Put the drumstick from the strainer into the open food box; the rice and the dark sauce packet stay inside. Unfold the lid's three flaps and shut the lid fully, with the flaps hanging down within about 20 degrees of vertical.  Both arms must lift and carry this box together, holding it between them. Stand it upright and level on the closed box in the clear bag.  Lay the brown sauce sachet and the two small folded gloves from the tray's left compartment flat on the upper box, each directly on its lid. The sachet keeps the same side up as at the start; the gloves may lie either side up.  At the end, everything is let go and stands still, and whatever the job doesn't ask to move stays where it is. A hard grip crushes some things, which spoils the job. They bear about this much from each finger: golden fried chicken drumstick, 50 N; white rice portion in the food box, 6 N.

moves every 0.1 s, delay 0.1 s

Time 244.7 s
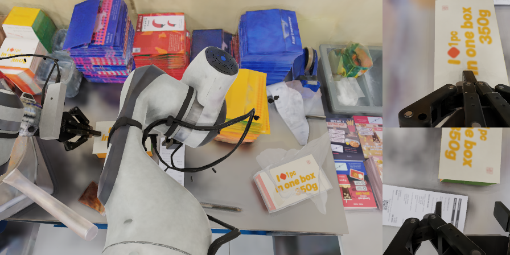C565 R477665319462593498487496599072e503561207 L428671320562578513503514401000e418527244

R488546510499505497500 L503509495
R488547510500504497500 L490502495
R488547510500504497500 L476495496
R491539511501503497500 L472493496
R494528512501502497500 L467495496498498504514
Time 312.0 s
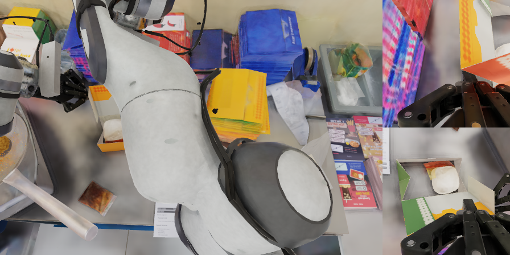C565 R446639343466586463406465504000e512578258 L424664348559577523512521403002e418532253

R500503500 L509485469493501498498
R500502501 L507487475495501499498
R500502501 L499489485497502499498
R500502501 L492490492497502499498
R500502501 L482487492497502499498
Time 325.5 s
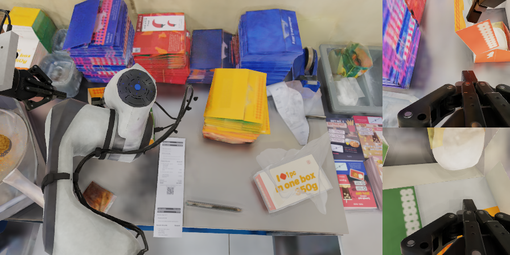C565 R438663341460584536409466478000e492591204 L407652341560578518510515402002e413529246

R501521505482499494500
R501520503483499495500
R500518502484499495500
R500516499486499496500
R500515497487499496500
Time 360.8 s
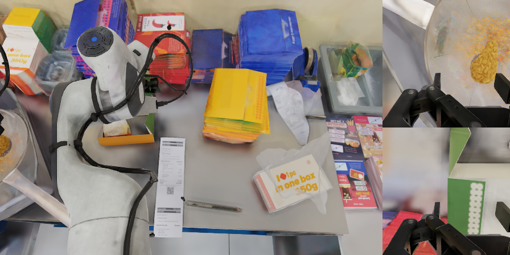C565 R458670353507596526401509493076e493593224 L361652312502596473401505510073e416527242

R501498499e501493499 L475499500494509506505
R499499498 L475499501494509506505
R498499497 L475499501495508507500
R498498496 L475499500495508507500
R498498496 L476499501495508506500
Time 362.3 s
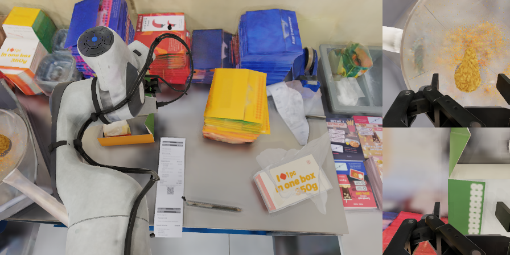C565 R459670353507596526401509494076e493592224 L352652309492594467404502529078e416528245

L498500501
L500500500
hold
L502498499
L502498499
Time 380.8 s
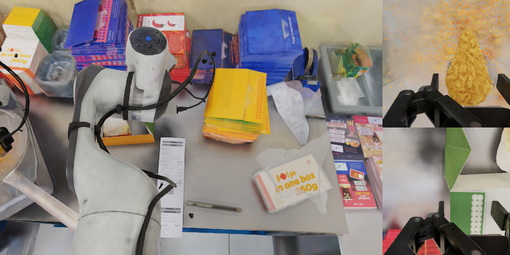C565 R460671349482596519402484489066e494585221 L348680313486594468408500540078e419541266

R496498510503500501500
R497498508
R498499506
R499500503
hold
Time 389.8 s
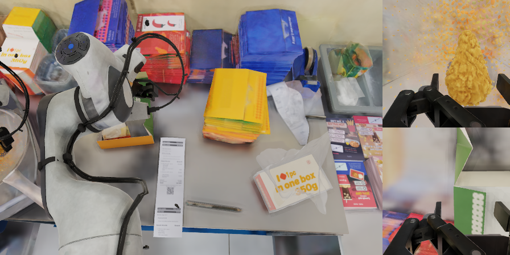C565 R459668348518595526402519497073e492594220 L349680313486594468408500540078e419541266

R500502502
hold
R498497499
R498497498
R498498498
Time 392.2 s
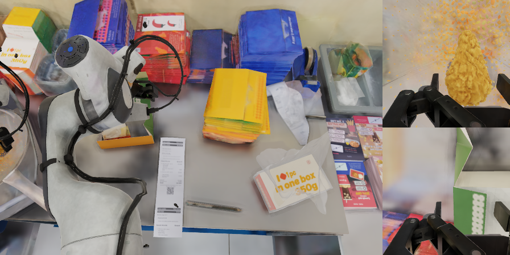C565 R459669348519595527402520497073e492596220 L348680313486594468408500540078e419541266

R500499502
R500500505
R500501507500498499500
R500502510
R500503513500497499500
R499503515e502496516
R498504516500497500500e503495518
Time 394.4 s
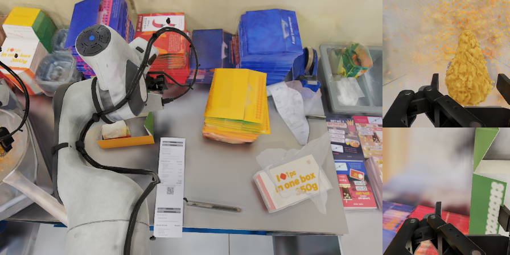C565 R466667353515595527402518493073e493591222 L348680313486594468408500540078e419541266

R516491499500500497500
R515493500501500496500
R514493500501500496500
R514494500501500496500
R514493501501500496500
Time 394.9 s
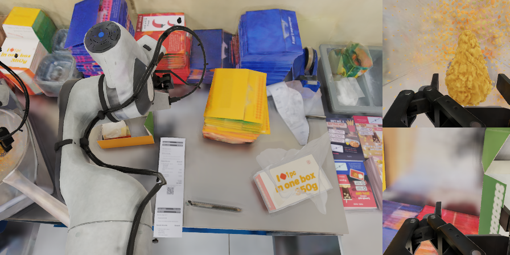C565 R470665353515595527402517493073e493589221 L348680313486594468408500540078e419541266

R514492501501500496500
R514492501501500496500
R511493500500500496500
R508493500500500497500
R505478496500500497500
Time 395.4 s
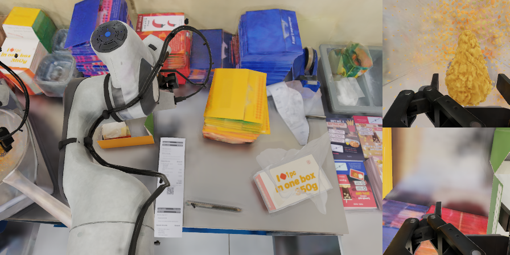C565 R474664353515595527402518493073e493588220 L348680313486594468408500540078e419541266

R503462491501500497500
R508460490500501497500
R514465488498503498500
R520475489495510501500
R525482491493517503500
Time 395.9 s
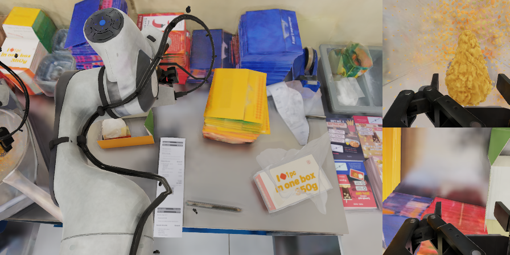C565 R474655352514595528402517494073e494584217 L348680313486594468408500540078e419541266

R526486491491522505500
R524487491491525506500
R522489492491525507500
R520490492491526507500
R517491492491526508500
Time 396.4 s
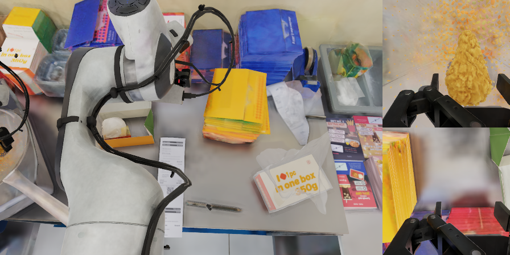C565 R483651348511598517402508518073e496578219 L348680313486594468408500540078e419541266

R514492492491526509500
R512492493491526509500
R510492493491526510500
R509492494491527511500
R509492494491527511500
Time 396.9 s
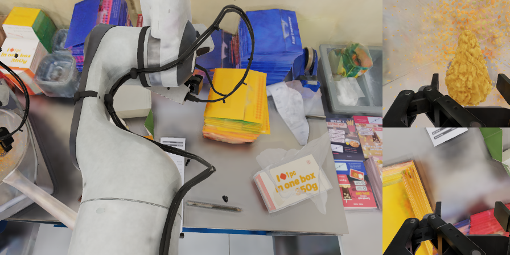C565 R489650344503600505411500546073e498573222 L348680313486594468408500540078e419541266

R509492494491527511500
R509492494491526511500
R509491494490526511500
R509491494490526510500
R509491494490526510500
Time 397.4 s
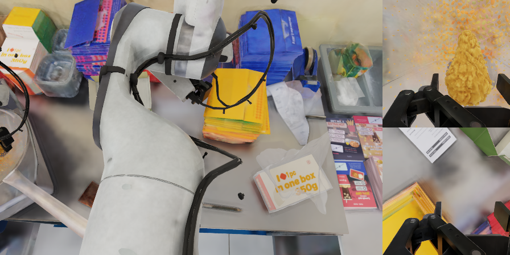C565 R493649341489599497430495571073e501568224 L348680313486594468408500540078e419541266

R508490494491526511500
R508490494491526511500
R509490494490527511500
R508490494491525510500
R506490495491523509500
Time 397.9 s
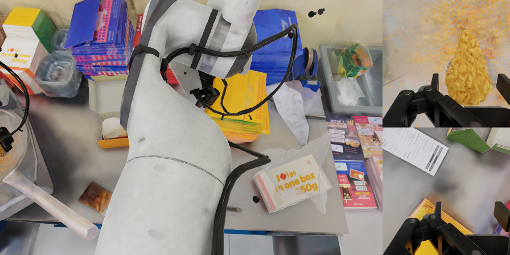C565 R498648339475597494456494590073e503564225 L348680313486594468408500540078e419541266

R504490496492519508500
R503490496493518508500
R503490496493518508500
R503490496493518508500
R501490496494513505500
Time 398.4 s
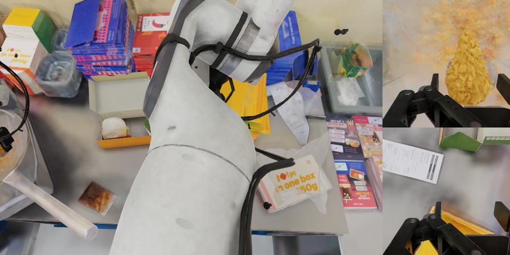C565 R501647337464593495478497598073e505560225 L348680313486594468408500540078e419541266

R498490497496508503500
R495490498497505502500
R493491500498503501500
R494492500498503501500
R494492501498503501500
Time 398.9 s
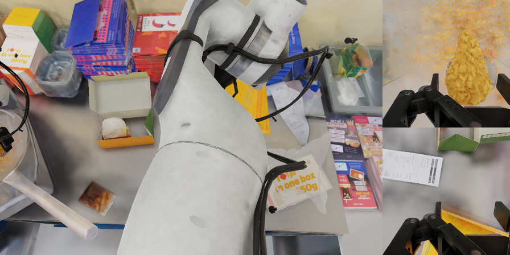C565 R502647336461592495486499599073e506559225 L348680313486594468408500540078e419541266

R495493501
R497494502
R498496502
R498498503
R498499502
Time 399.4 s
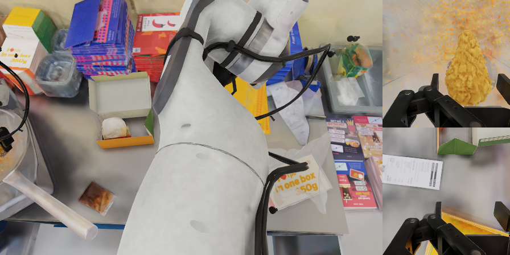C565 R501645336459591495488501599073e506558224 L348680313486594468408500540078e419541266

R499500502
R501501502
R502502501
R502502501
R502502501
R502502501
R501502501
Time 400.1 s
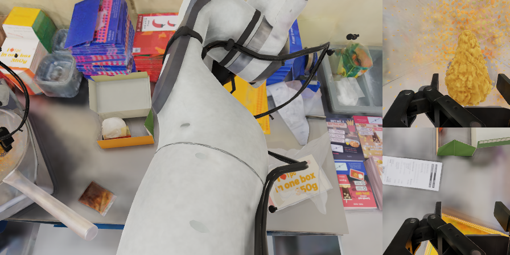C565 R501644336459591495488501599073e506558224 L348680313486594468408500540078e419541266

hold
hold
hold
hold
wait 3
L500500500500500500460
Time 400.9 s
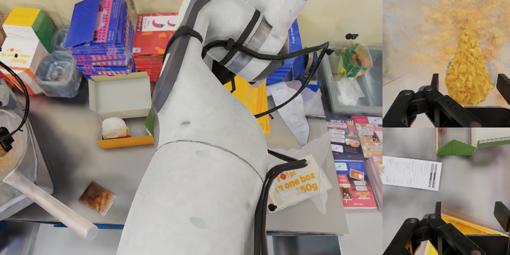C565 R501645337459591494488501599073e506558225 L348680313486594468408500540078e419541266

L500500500500500500460
L500500500500500500460
L500500500500500500471
L500500500500500500478
L500500500500500500478
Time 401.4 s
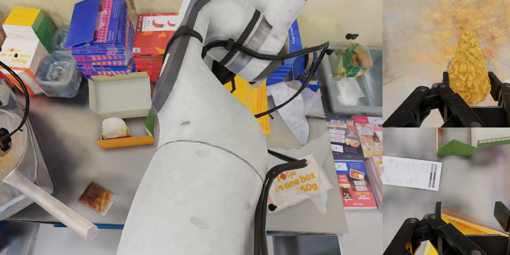C565 R501645337459591494488501599073e506558225 L348680313486594468408500540053e419540266

L500500500500500500478
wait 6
L500484500
L500467500
L500451499
L502437498
L505431497
L507431496
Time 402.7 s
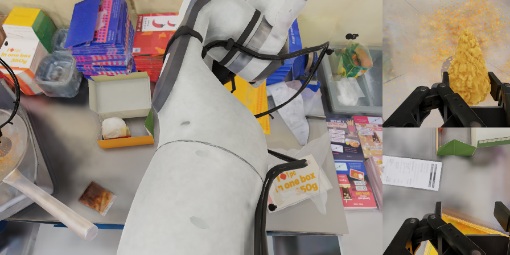C565 R501645337459591494488501599073e506558225 L347670314485593467408500540053e418537261

L509434495
L509436495
L519447498502499499490
L530457502504497499490
L542473505505495499490
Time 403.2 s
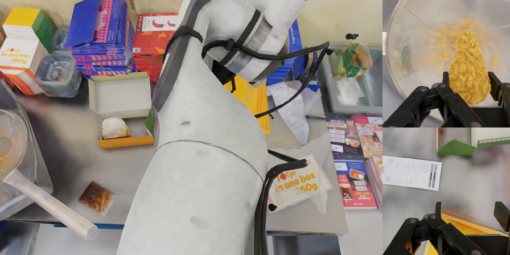C565 R501645337459591494488501599073e506558225 L348648314487594469408500539053e415528246

L550485506506494499490
L555495505506494499490
L544499500505496499490
L543500501505496499490
L544499503507495499490
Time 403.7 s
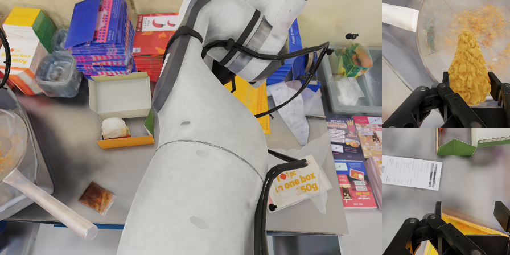C565 R501645337459591494488501599073e506558225 L363643318490596474405499531053e414525237

L549499506508494499490
L541499504507496499490
L544499504508496499490
L545499505508496499490
L551499507509495499490
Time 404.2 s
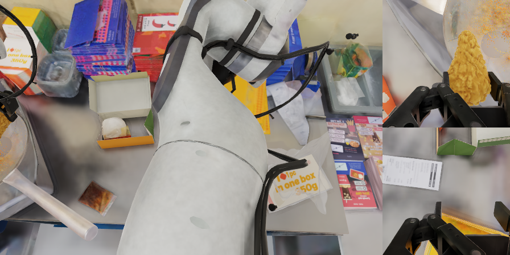C565 R501645337459591494488501599073e506558225 L377643320493597479403498523053e413524231

L542499504507496499490
L544499504507496499490
L545500505508495499490
L551500507509494499490
L542500504507496499490
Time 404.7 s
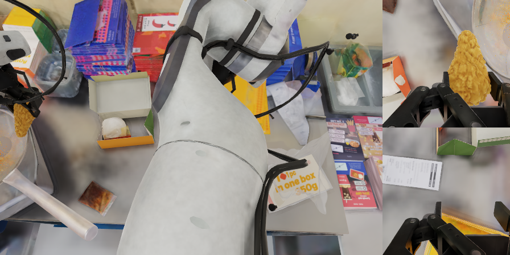C565 R501645337459591494488501599073e506558225 L391643323494599485401496515053e413523227

L544499503507496498490
L546499504508495498490
L551499506509494498490
L543499503507495498490
L545499503507495497490
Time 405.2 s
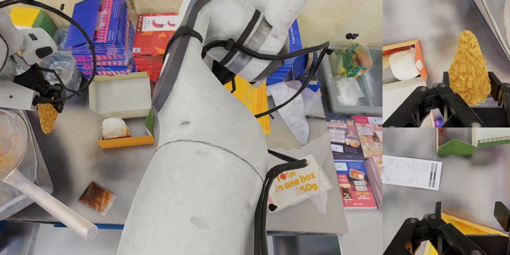C565 R501645337459591494488501599073e506558225 L405644327494600493400495508053e414523225

L547499504508494497490
L552499505509493497490
L544499502507495497490
L546499502506495496490
L547499503507494496490
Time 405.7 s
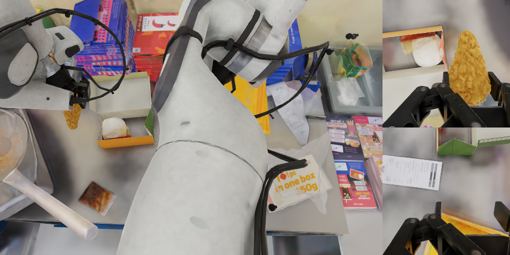C565 R501645337460591494488501599073e506559225 L419644330495600500400495500052e415522224

L553499505508493496490
L544500502506495496490
L546500502506495496490
L546501503506494496490
L551501506507493496490
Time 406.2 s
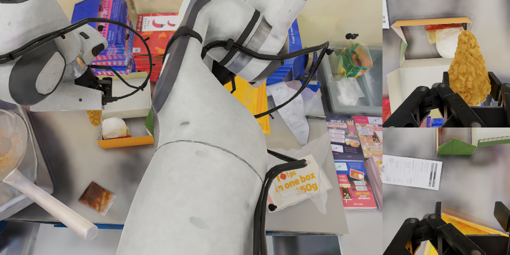C565 R501645337460591494488501599073e506559225 L433644332496600507400496493052e417522225

L543502503505495497490
L543509504505494497490
L541515505506494498490
L539517506506494498490
L530524503504496499490
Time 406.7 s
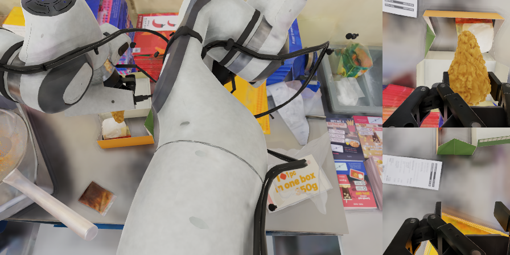C565 R501645337460591494488501599073e506559225 L448644335498599515401500484052e420522226

L519526501
L510526500
L506523499
L506519498
L506515498
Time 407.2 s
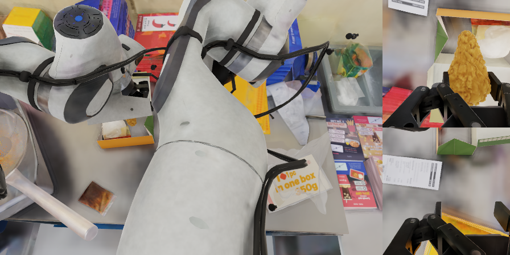C565 R501645337460591494488501599073e506559225 L453652336497599517402500482052e425524231

L506513498
L507512497
L507512497
L507512496
L507510496
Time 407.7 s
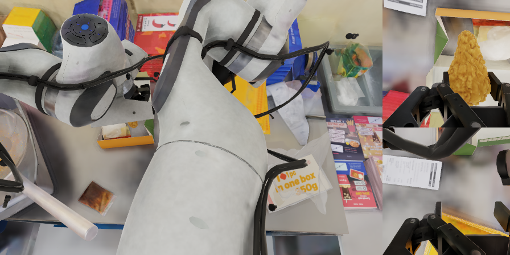C565 R501645337460591494488501599073e506559225 L453656336497599517402500482052e427524234

L507507496
L507505496
L507503496
L507502496
L507502496
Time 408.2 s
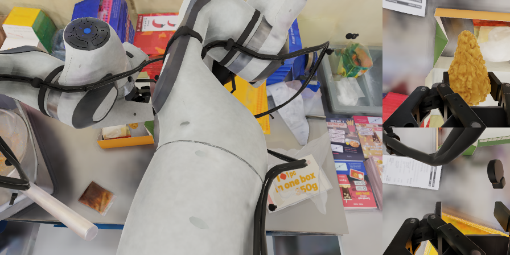C565 R501645337460591494488501599073e506559225 L453657336496598517402500482052e427525235

L507502496
L506502496
L503501498
hold
hold
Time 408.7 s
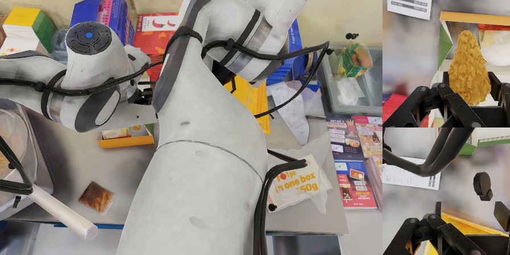C565 R501645337460591494488501599073e506559225 L455658335498598517402501482052e428525235

hold
hold
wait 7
L500510500
L500522501
L499531501
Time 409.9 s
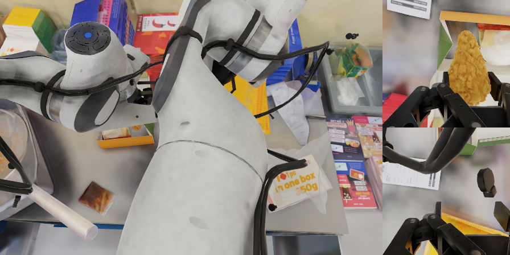C565 R501645337460591494488501599073e506559225 L455659335498598518402502481052e428525236

L499539501
L499539501497500501490
L499536501496501500490
L501531502494501500490
L502527504492502499490
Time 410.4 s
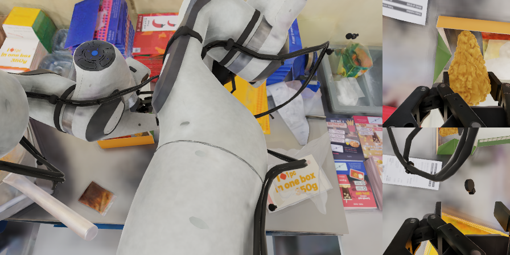C565 R501645337460591494488501599073e506559225 L454670334499599515402502480052e433528242

L502525506491502499490
L500525506490501499490
L499519505492501500490
L499513504494501500490
L500508503496501500514
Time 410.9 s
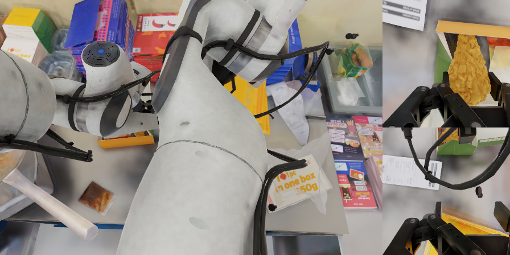C565 R501645337460591494488501599073e506559225 L454677334500600508402501480052e436531248

L501505501496501500509
L501504500497501500509
L501504500497501500500
L500504500
L499504501
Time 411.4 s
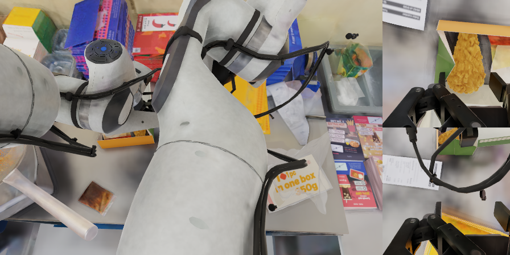C565 R501645337460591494488501599073e506559225 L455677335499600506402501480061e437532250

L499504501
L500503500
hold
hold
hold
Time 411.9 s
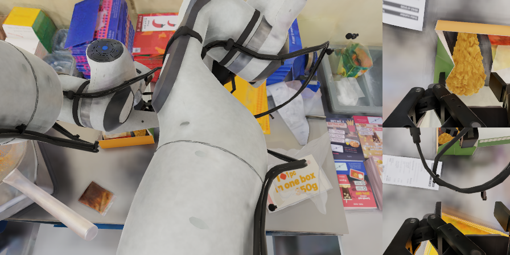C565 R501645337460591494488501599073e506559225 L454679335499600505402500481061e437533251

hold
L500483500
L500468500
L500464500
L499453499
L496448496
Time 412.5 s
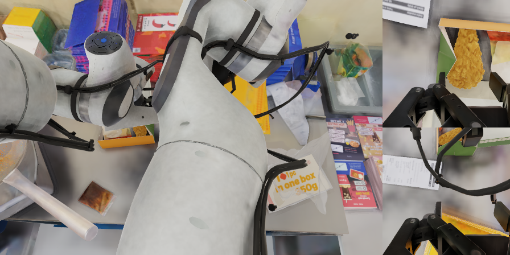C565 R501645337460591494488501599073e506559225 L456674336500600504402501481061e436531248

L494455495
L493453494
L493452495
L493463495
R488509498 L490467497501496500494
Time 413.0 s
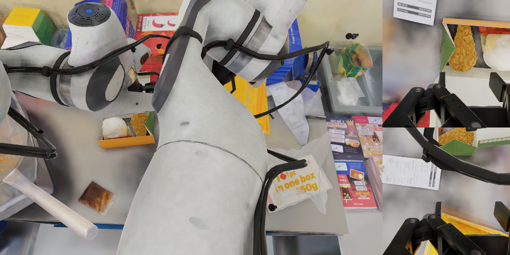C565 R501645337460591494488501599073e506559225 L456658336502600504402503482061e430526239

R476518496 L485471498501493499494
R467525495 L483473499501490498495
R460530496 L481475501501487495492
R459532498 L481478501500484492492
R460530500 L481481501500483491491
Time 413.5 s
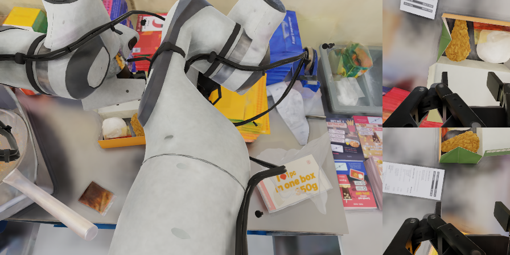C565 R492651334460591493487501599073e505561223 L453649337505600505404507475051e426524234

R472521502 L476483502500481490491
R483512504 L473485504500479488491
R490504505 L468486506501477487484
R493499506 L463488507501477486492
R493498505500502503500 L458490509501477486485
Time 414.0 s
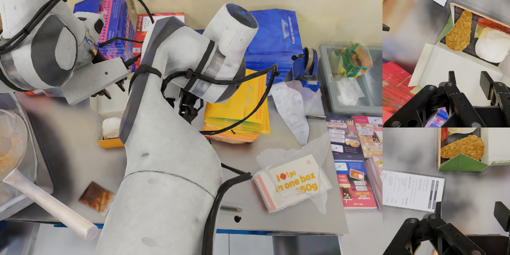C565 R485658333462592494486501599073e502565222 L444644341519598508415520451034e422524232

R494498504 L454492511501477486492
R496499503 L465494507501484491493
R498500503 L467497508500484491491
R499501502 L469499509500483489492
L466502511500480487483
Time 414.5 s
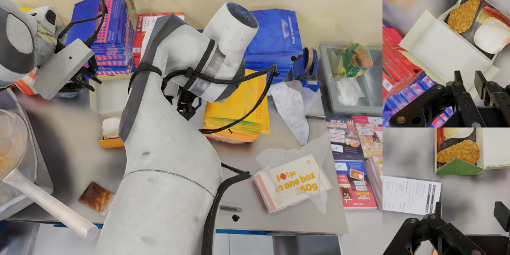C565 R484657335460591495488501599073e502565222 L431642345532594515434533432018e419524232

L460507512500478487492
L460513512499478487487
L463516512499478487494
L468521511499478487495
L471524510498478487500
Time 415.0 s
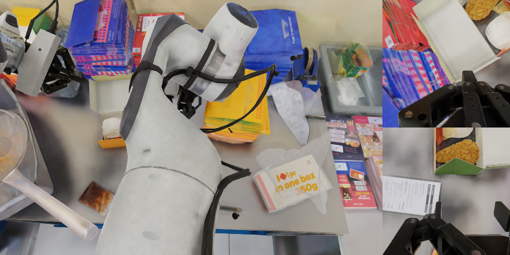C565 R484658335460591494488501599073e502565223 L421643349543587525460543419001e418525235

L474529509498478488500
L475532508498477487500
L476538507499478488500
L478540505498481489500
L480537503498484492500
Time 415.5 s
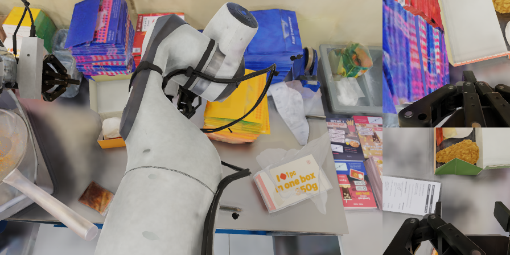C565 R484658335460591494488501599073e502565223 L413653354550577540496548412001e419528245

L485533502498490495500
L489527502498494498500
L493523501499497499500
L494519500
L494517499
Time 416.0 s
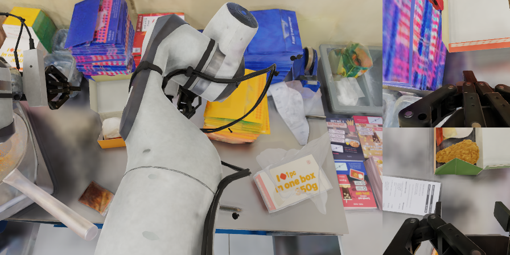C565 R484658335460591494488501599073e502565223 L409663355550574544509547412001e420532254

L494515498498498500500
L494514498
L494514497
L494514497
L494512497
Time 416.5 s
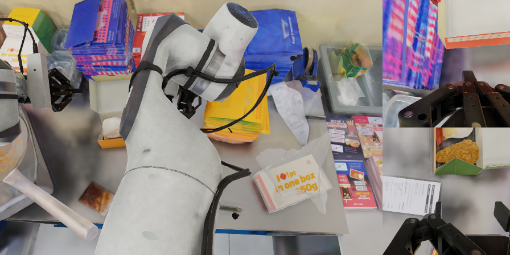C565 R484658335460591494488501599073e502565223 L409667355550574545510546412001e420534257

L494509497
L495506497
L495505497
L495504497
L495504497
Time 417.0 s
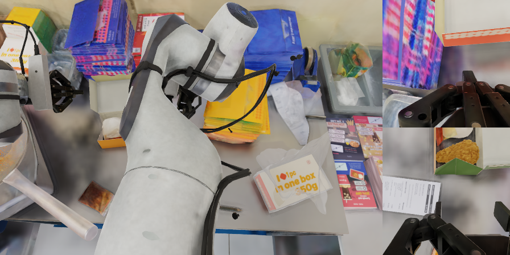C565 R484658335460591494488501599073e502565223 L409669355550574545510546412001e420535258

L497503497
L499502498
hold
hold
hold
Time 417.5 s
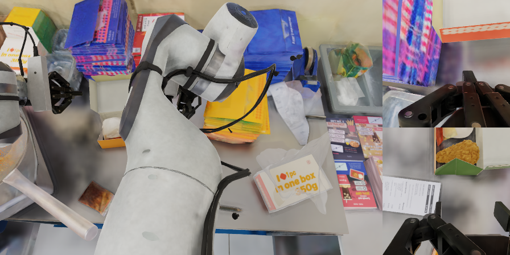C565 R484658335460591494488501599073e502565223 L408670355550575544511545412001e420535259

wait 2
R491510497501500496500 L505508500
R481521495502500493500 L510516501
R476528494502500491500 L513521502
R482526498502501491500 L517525503
R492520504503501492500 L520526504
R502514509503501493500 L525518506
